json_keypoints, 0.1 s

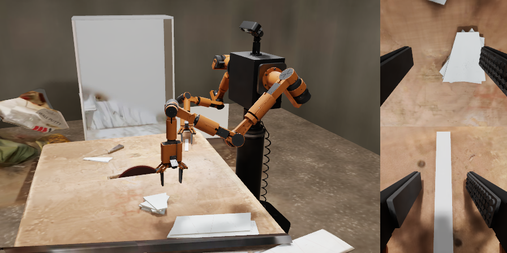R 304 -266 22, 22 60 -77, 94 -34 0, 53. L 604 397 135, 2 -1 -100, 100 0 2, 71. Camera 980 1681 882, -32 -88 -34, -94 34 0
{"right": {"points": [277.8, -338.8, 113.6, 270.1, -253.9, 21.7, 338.5, -278.8, 21.8]}, "left": {"points": [602.1, 398.2, 254.7, 649.5, 396.8, 135.4, 558.4, 396.7, 134.0]}}

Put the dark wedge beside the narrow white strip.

{"right": {"points": [277.6, -339.3, 119.1, 268.8, -253.9, 27.3, 339.2, -279.4, 27.3]}, "left": {"points": [602.2, 398.1, 254.7, 650.3, 396.8, 135.5, 557.7, 396.7, 134.0]}}
